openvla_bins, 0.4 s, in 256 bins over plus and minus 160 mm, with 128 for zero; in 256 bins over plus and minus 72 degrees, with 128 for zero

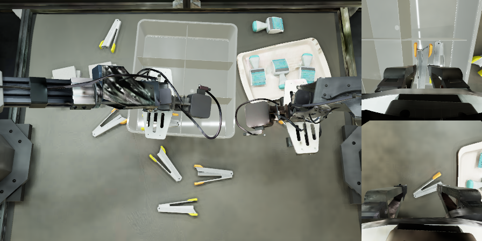R 246 17 787, 2 26 97, -7 -96 26, 52. L -49 -32 844, 6 7 100, -7 100 -7, 20. Camera 850, -1 -26 -97

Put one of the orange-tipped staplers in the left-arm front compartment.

128 128 128 128 128 128 203 128 128 127 128 128 128 131
